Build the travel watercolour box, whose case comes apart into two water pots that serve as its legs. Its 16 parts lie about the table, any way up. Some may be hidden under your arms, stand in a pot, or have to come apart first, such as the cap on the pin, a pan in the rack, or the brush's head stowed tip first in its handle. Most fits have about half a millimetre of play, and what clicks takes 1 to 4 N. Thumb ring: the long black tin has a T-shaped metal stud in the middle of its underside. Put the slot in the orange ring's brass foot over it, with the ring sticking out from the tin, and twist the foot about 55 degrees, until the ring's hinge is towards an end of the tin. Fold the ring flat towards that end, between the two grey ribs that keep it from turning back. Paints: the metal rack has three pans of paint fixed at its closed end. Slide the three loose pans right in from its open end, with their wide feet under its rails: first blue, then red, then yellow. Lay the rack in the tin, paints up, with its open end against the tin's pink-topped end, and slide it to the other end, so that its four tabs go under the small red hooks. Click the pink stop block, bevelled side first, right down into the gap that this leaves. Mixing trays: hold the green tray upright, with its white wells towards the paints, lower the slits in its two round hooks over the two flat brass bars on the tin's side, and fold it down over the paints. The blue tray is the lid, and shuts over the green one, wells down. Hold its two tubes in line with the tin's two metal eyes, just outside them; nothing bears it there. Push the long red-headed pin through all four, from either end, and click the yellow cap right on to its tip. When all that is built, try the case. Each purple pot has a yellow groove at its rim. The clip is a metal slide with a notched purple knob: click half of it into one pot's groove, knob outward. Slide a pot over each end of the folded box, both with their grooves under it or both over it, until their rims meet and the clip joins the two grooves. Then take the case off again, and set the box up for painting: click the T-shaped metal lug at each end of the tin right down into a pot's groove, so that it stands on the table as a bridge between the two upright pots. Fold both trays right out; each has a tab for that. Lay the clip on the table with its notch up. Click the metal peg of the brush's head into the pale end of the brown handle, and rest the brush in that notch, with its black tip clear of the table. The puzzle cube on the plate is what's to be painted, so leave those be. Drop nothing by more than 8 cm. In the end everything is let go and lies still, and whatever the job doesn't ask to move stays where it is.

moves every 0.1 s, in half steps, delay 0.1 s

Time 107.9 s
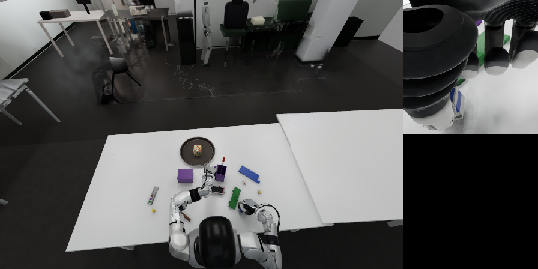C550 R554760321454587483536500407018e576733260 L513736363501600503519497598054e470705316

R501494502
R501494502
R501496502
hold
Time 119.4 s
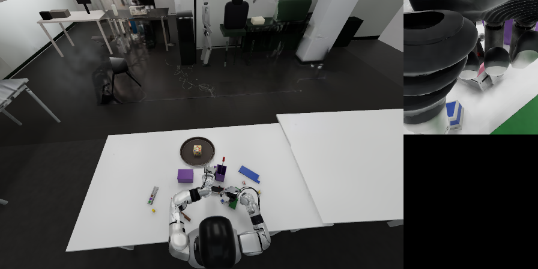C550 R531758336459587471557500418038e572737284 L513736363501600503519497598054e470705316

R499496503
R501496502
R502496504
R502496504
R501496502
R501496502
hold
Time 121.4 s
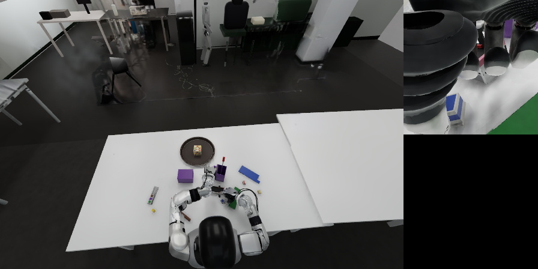C550 R529762336457586474556502417027e570738282 L513736363501600503519497598054e470705316

R499508494497500499487
R500508496496500497487
R500508496496500497487
R500500496
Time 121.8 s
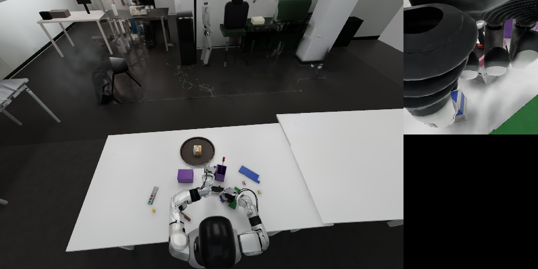C550 R528762336457586474556503417016e570738282 L513736363501600503519497598054e470705316

R500492496
R500486496
R499478498
R499480503
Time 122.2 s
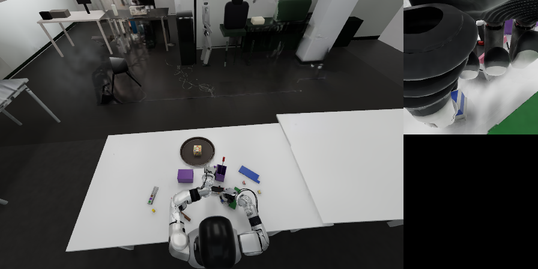C550 R529761335459587471556499417016e570738282 L513736363501600503519497598054e470705316

R500484504
R500488504
R500488504
R500488504
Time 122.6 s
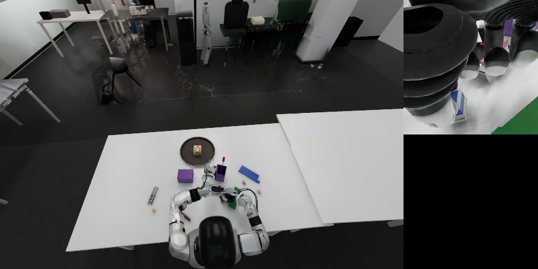C550 R529760335459587471556499417016e570738282 L513736363501600503519497598054e470705316

R499492503
R499494503
hold
hold
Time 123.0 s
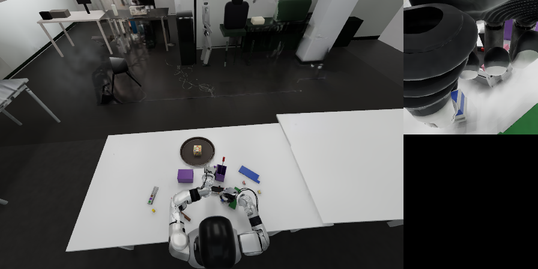C550 R529759335458586472556500417016e570738282 L513736363501600503519497598055e470705316

hold
R500486500501500497490
R501472497
R500486496503502492490
R500506496503502492490
R503516496503502492490
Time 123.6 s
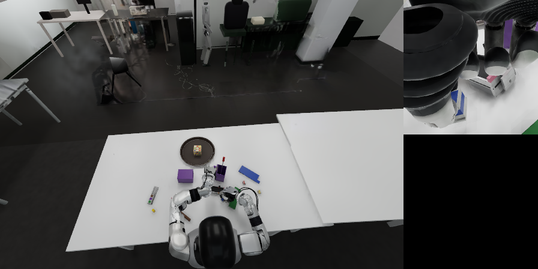C550 R528756335459587474556501417016e571738283 L513736363501600503519497598055e470705316

R502520495
R500522496
R500524496
R500526496
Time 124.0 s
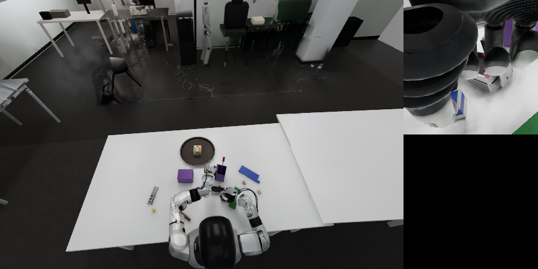C550 R529758335461589475555501416016e570738282 L513736363501600503519497598055e470705316

R500526496
R500520496
R500516496
R500512496
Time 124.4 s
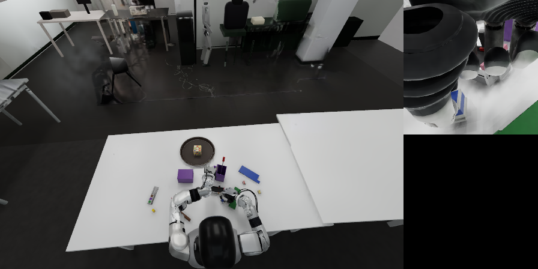C550 R529760335461589475555501416016e570738281 L513736363501600503519497598055e470705316

R500510496496500497524
R500510496496500497524
R500510496496500497515
R501508497
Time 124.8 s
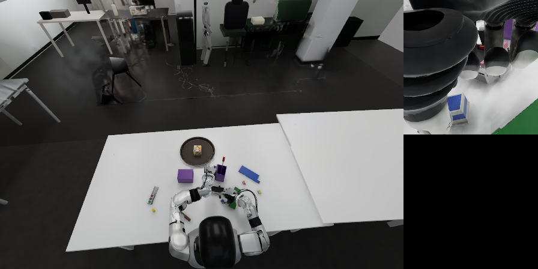C550 R528761335461589475555500416031e570738281 L513736363501600503519497598055e470705316

R501504497
hold
hold
hold
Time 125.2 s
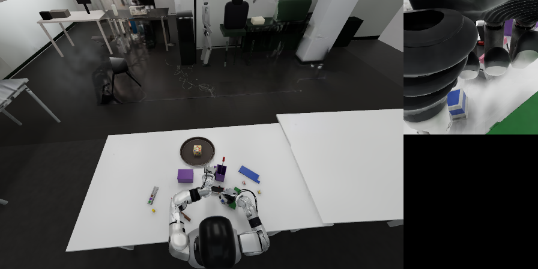C550 R529762335462589474555499416032e570738281 L513736363501600503518497598055e470705316

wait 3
R504486504
R511472508
R516464514500498504508
R515462517500498509508
R510482511501496511505
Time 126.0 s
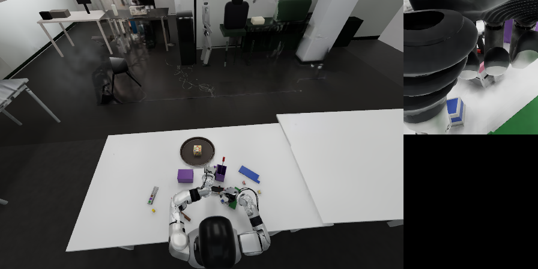C550 R531758336462589473556498417036e571737283 L513736363501600503518497598055e470705316

R502498504500498509500
R499504503500498509500
hold
hold
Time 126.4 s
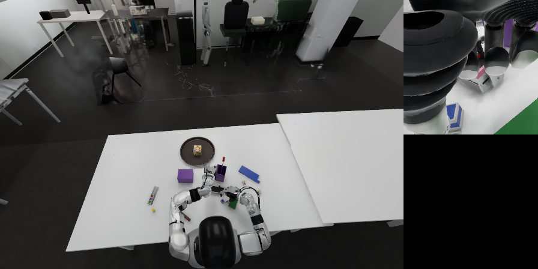C550 R531758336460587472557500418038e572736284 L513736363501600503518497598055e470705316

R499498503
R499496503
R499496503
hold
